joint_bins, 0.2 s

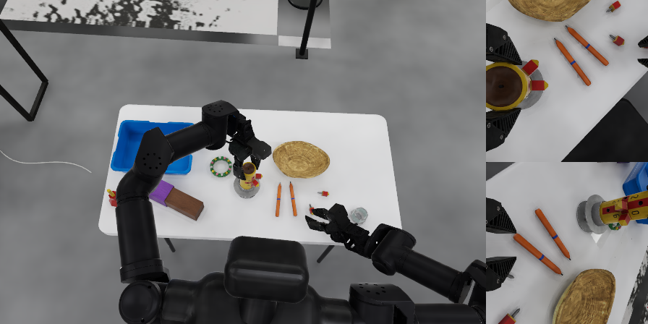R joints -32 -84 76 -125 -58 10 -3, 368 -204 87, 47 51 -72, 73 -68 0, 31. L joints 82 159 64 -68 28 -2 -71, 484 45 176, -17 -19 -97, -75 66 1, 56. Camera -26 35 1298, 44 3 -90, 9 -100 1

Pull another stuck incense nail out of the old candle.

124 134 125 124 123 139 122 76 128 128 128 128 128 128 128 102
